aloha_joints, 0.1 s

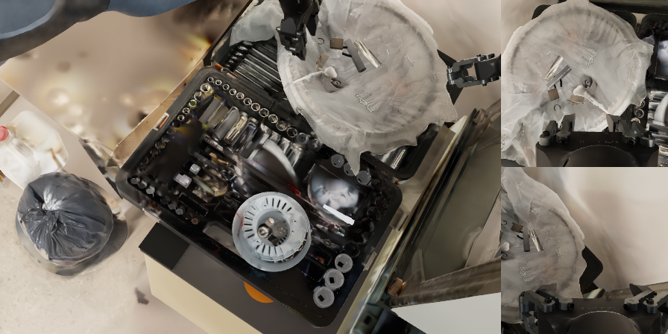R joints -102 -71 45 86 128 -28 3, 674 -265 231, 54 -8 -84, 43 -83 36, 103. L joints 137 77 -90 -52 -52 20 57, 669 -5 136, 14 -34 -93, -98 6 -18, 46. Camera 143 51 870, 36 -4 -93, 29 -95 15
[2.395, 1.343, -1.569, -0.913, -0.913, 0.344, 0.989, 0.45, -1.776, -1.235, 0.791, 1.509, 2.230, -0.487, 0.053, 1.00]

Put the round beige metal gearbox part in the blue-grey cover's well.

[2.443, 1.360, -1.582, -0.845, -0.925, 0.311, 0.974, 0.45, -1.776, -1.235, 0.791, 1.509, 2.230, -0.487, 0.053, 1.00]
